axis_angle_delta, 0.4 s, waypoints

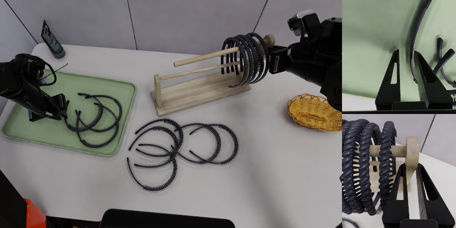R 501 -218 215, 78 36 -51, 42 -91 0, 12. L 335 375 22, 11 -9 -99, 42 -90 13, 17. Camera 67 -3 657, 44 5 -89, 11 -99 0

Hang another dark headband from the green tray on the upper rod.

right position: 0.0 0.0 0.0; gripper: 0.0
left position: 0.0 -0.2 -0.2; rotation: -0.97 0.23 -0.02 0.1; gripper: 0.0
